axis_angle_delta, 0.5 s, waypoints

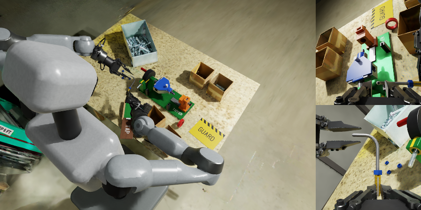R 393 172 131, 45 84 -31, 49 -52 -70, 10. L 450 194 208, 36 -70 -62, -85 3 -53, 25. Camera -47 -406 1143, 41 33 -85, 63 -77 0

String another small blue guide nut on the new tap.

right position: 0.0 0.0 0.0; gripper: 0.0
left position: -0.7 1.3 1.3; rotation: 0.83 0.51 0.21 0.5; gripper: 2.6
